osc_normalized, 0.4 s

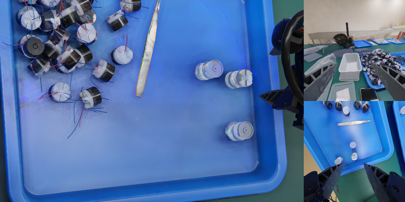R 245 -251 79, -1 1 -100, 94 -34 -1, 49. L 360 208 197, 96 -10 -26, -11 -99 -2, 83. Camera 157 207 726, 8 -43 -90, -3 -90 43

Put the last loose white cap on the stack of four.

[0.119, -0.213, 0.175, 0.000, 0.000, 0.000, -0.22, 0.000, 0.000, 0.000, 0.000, 0.000, 0.000, -1.00]
